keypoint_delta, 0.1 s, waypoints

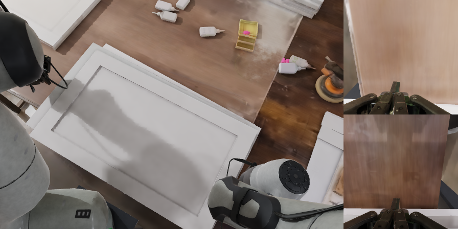R 210 926 123, -12 99 6, -50 -1 -87, 0. L -454 906 496, 11 99 -6, 50 0 87, 1. Camera 955, 0 93 37, 100 0 0

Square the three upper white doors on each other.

R457499525497501501497501501 L501502500496500498500500506
